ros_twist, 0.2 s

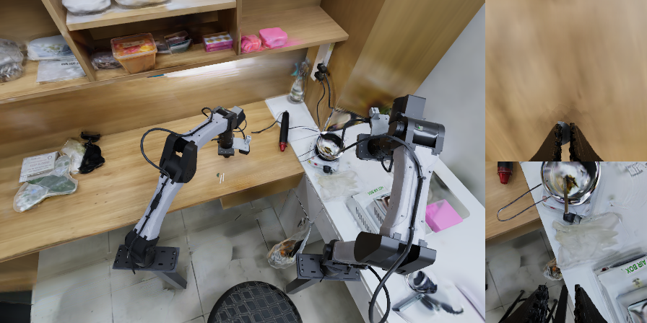R 271 -355 322, 46 1 -89, -2 -100 -3, 20. L 437 70 24, 2 0 -100, -100 -4 -2, 8. Camera -176 -2 917, 55 0 -84, 4 -100 3

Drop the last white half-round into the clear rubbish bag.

right_twist: {linear: {x: 0.000, y: 0.000, z: 0.000}, angular: {x: 0.00, y: 0.00, z: 0.00}}
right_gripper: {position: 0.020}
left_twist: {linear: {x: 0.000, y: 0.001, z: 0.006}, angular: {x: 0.01, y: 0.01, z: 0.00}}
left_gripper: {position: 0.000}
